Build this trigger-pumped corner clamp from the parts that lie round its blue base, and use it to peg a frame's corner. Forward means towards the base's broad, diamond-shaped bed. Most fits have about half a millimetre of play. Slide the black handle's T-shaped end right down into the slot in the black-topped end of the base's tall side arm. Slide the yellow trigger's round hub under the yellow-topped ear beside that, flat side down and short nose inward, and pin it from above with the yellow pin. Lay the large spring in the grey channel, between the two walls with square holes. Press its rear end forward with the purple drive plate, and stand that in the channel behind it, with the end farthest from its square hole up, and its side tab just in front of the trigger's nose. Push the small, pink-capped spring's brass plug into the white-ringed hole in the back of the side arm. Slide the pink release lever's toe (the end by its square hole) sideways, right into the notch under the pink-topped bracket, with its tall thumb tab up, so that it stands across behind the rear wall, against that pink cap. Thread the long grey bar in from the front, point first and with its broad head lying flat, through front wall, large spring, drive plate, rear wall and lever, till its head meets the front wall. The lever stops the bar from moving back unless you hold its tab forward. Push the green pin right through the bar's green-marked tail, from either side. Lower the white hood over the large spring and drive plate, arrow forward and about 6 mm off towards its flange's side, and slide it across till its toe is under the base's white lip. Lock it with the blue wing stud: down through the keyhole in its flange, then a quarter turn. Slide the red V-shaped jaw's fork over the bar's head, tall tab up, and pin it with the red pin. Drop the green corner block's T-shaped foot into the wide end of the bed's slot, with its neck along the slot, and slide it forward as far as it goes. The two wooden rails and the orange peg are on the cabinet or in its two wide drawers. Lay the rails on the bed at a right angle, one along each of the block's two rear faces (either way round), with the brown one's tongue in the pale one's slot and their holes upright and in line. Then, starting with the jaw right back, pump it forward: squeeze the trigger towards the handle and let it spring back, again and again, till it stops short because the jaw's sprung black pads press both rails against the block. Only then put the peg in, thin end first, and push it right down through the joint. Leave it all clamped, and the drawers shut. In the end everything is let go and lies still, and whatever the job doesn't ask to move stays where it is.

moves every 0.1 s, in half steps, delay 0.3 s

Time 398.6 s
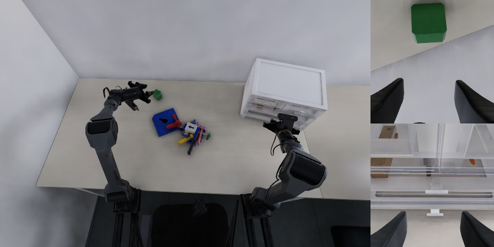C562 R614723365522558579596501473054 L447721418555556561431490571051

L508530500494502496500
L506524500
L506518500
L506516500498504498500
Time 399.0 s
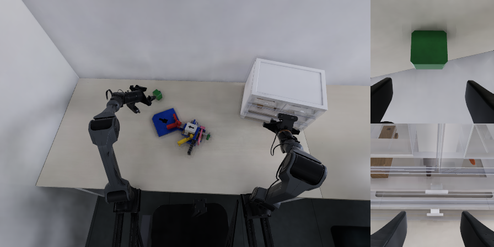C562 R614723365522558579596501473054 L446732419555559558429496571074

L506514500
L506514500498504500500
L506514498
L506508498
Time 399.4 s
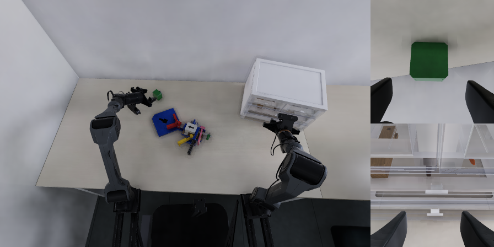C562 R614723365522558579596501473054 L446737419556560557429499570074

L508504496
L506500496
L506498496
L508498496
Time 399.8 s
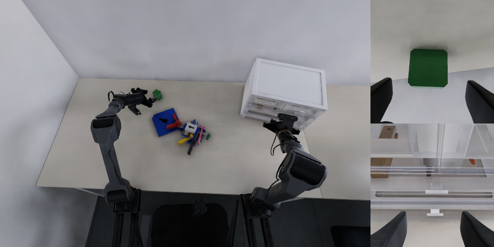C562 R614723365522558579596501473054 L446739420556561556429500570074

L508498496
L506498496
L506498498
L504498498
L516506507
L525514515
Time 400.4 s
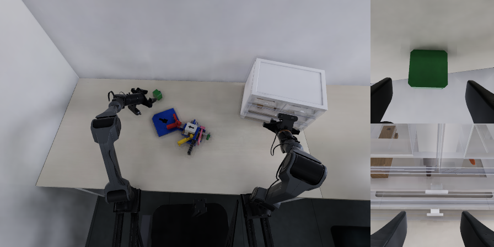C562 R614723365522558579596501473054 L446739420556561556429500571074

L527516517
L527518517
L519516517
L513514517
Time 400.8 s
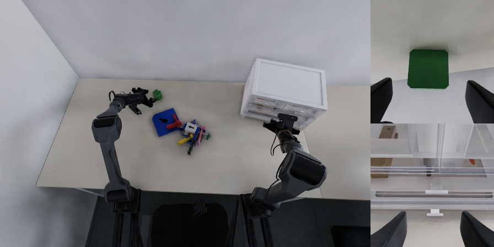C562 R614723365522558579596501473054 L447740420556561556430499571074

L509510514
L509510512
L509510514
L511512513
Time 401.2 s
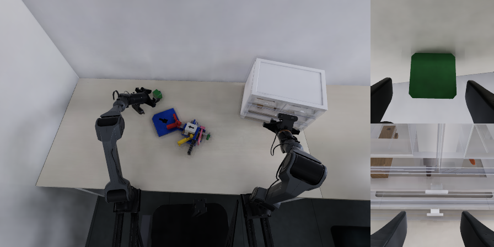C562 R614723365522558579596501473054 L451742422557561555431499573074

L511512513
L508510510
L504506508
L502502506
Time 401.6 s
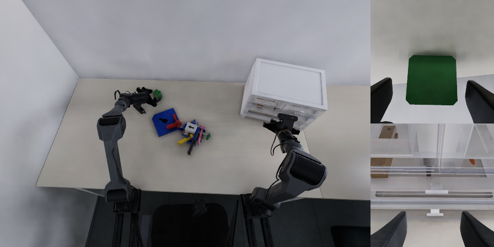C562 R614723365522558579596501473054 L452744424557561555431499572074

L500500506
L500502504
L500502504
hold
